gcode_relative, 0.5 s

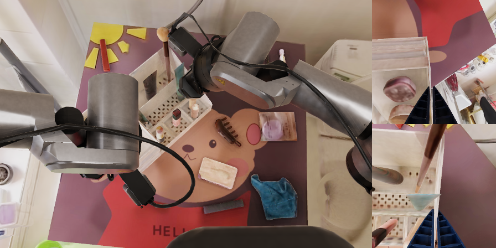R 492 -19 106, 27 25 -93, 73 -69 3, 3. L 303 165 154, 6 18 -98, -68 73 9, 4. Camera 141 30 862, 31 -4 -95, -1 -100 4

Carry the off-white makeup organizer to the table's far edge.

T1 G91 G1 X14.9 Y-46.9 Z0.0 A0.1 B-0.2 C-15.5 S0.0
T2 G91 G1 X72.0 Y-3.9 Z-0.5 A0.1 B0.1 C-15.5 S0.0
